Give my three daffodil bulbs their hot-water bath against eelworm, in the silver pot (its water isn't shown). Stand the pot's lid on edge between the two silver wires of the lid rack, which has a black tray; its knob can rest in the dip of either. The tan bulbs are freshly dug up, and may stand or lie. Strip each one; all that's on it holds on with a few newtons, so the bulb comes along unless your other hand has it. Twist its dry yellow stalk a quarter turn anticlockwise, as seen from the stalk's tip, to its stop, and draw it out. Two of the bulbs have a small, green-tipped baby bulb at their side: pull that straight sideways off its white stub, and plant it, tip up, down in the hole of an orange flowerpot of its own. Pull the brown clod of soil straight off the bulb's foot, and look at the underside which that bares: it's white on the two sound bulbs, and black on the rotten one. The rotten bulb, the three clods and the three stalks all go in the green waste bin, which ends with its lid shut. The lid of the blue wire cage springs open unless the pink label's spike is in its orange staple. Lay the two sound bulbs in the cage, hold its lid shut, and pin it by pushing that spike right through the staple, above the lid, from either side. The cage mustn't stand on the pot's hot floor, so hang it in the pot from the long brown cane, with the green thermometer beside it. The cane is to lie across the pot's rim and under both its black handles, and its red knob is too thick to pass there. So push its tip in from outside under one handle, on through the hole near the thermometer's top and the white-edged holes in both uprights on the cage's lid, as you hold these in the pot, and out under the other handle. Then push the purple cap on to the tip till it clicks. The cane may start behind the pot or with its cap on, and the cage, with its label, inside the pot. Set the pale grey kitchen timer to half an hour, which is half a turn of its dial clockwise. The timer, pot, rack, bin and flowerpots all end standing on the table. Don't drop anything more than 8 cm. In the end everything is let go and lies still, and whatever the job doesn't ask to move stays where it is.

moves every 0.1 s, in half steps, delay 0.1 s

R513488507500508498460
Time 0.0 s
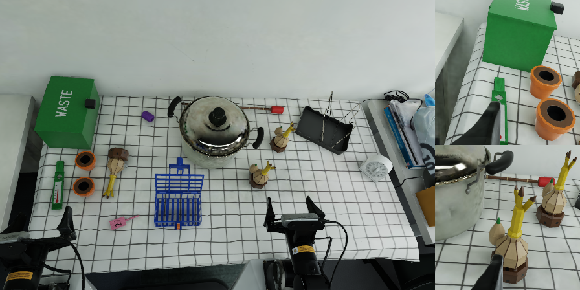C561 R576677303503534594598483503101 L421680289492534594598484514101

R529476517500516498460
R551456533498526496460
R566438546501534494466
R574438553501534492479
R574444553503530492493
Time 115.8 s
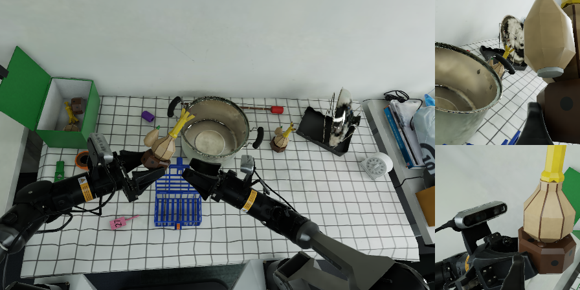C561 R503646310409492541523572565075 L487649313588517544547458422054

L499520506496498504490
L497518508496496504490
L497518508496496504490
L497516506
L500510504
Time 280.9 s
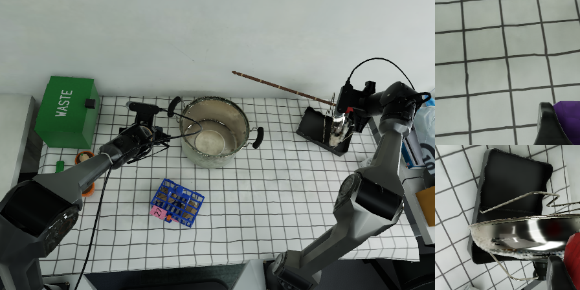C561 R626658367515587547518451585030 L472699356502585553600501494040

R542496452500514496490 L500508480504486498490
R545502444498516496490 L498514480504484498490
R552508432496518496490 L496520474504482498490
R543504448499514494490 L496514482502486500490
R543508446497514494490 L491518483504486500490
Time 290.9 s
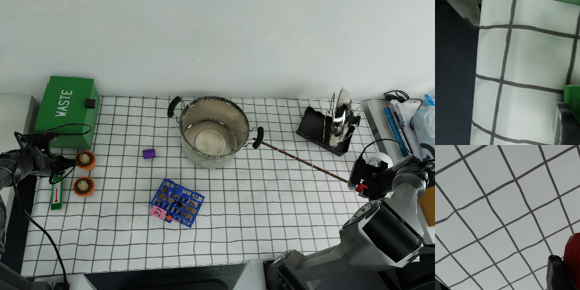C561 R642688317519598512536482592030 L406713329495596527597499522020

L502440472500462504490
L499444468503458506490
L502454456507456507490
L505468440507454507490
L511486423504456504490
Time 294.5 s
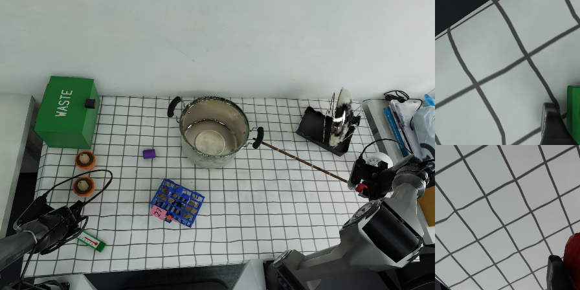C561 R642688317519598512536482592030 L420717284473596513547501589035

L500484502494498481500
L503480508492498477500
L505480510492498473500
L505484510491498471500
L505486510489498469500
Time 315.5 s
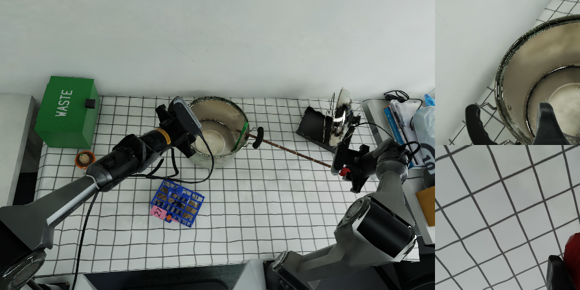C561 R631687329517597517528479594030 L503661349548554569561535429041

L465484463512504477500
L462490450508510475500
L467494447506512474500
L475502440500518476500
L480508432496522478500
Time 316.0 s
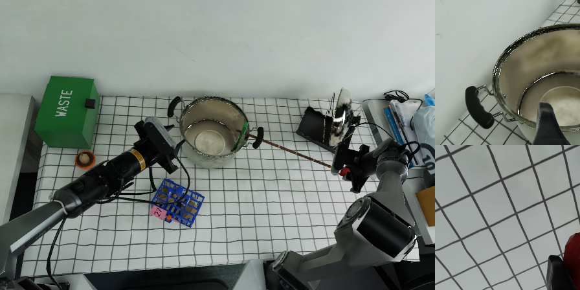C561 R631687329517597517528479594030 L493661338559540570564529429041

L481514424492524477500
L485522420490526481500
L489528419485526485500
L491530419483528486500
L495532423483526490500
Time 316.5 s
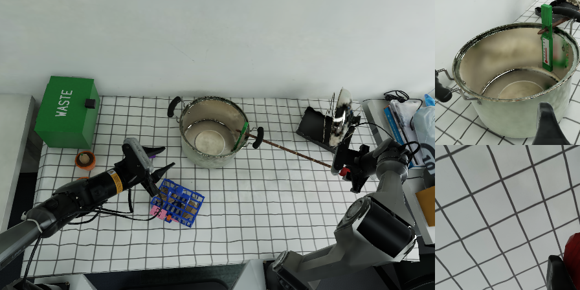C561 R631687329517597517528479594030 L490667323574538556554515418041

L496530431483524492500
L497526442484520495500
L498522452486516497500
L499516462488514497500
L499512470490512497500
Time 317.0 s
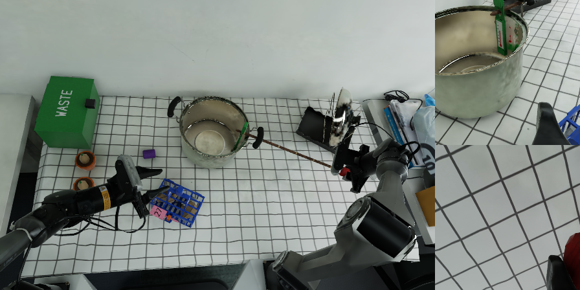C561 R631687329517597517528479594030 L489673312581540543544505411041

L498512476492510497500
L498510478492508499500
L500512480492506499500
L500512480492506499500
L498510480494506499500
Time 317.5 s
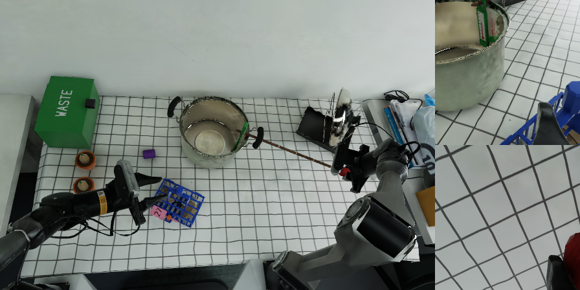C561 R631687329517597517528479594030 L489675308584541536540501408041

L497508484494506499500
L499504488496504500500
L501502492
L500502496
hold
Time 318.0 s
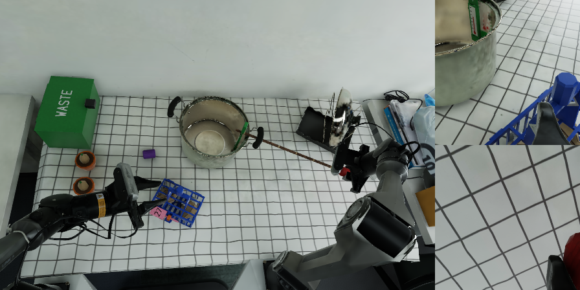C561 R631687329517597517528479594030 L489676305584542534537499407041

hold
hold
hold
hold
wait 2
L510504503
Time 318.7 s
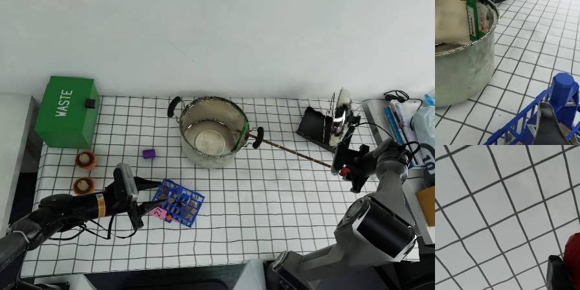C561 R631687329517597517528479594030 L489676305585542533537499407041

L518506506
L533512513
L544516522
L548518526
L548518528
L542516526
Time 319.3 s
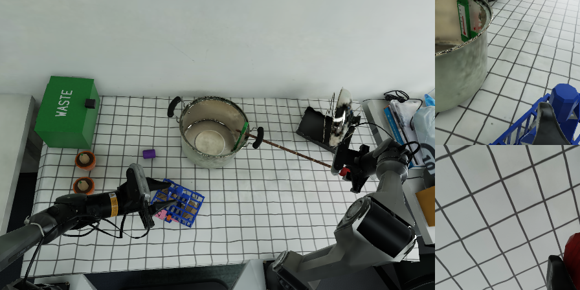C561 R631687329517597517528479594030 L496679306585542531536496407041

L536512523
L526508518
L519506516
L513502511
L507502509
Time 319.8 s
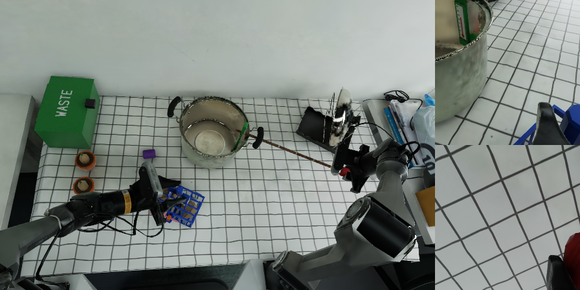C561 R631687329517597517528479594030 L501682308585542532537497407041

L505500508
L505500508
L505500508502498500460
L505500508502498500460
L503500506502498500474
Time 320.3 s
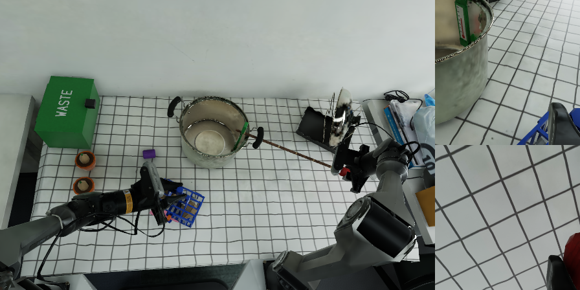C561 R631687329517597517528479594030 L502682309585542532537497407022

L502500504502500500482
L502500502502500500482
L500500502502500500482
L500486500
L500472500
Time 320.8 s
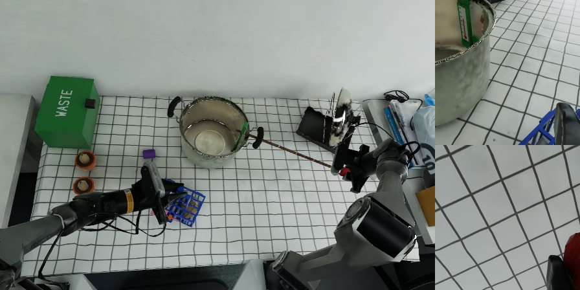C561 R631687329517597517528479594030 L502682309585542533538497407018

L497442506506494497490
L495414510513490491490
L492378517524484482490
L494352524532480475490
L491334531538476473490
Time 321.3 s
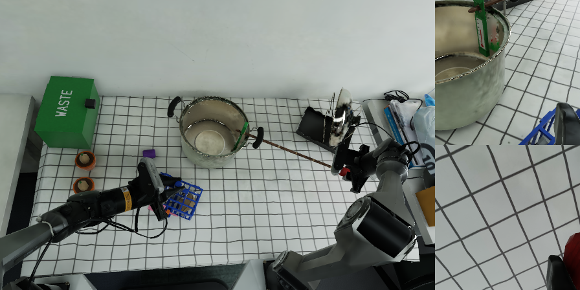C561 R631687329517597517528479594030 L500673312581541542544504410018

L487326537542474474490
L485320539542472478490
L483318537542474482490
L481318538537474485490
L479316538535474487490
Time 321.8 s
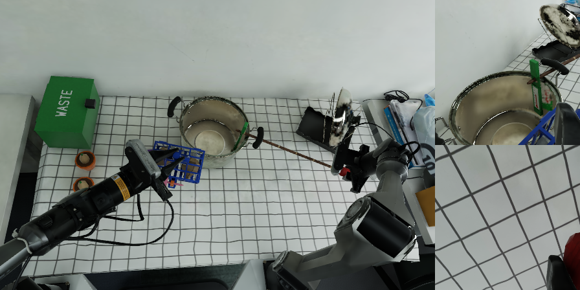C561 R631687329517597517528479594030 L497646321573522565562520424018

L482324545527476494490
L486332549522476498490
L501366556510484503490
L517402562499490508490
L516438544495496506490
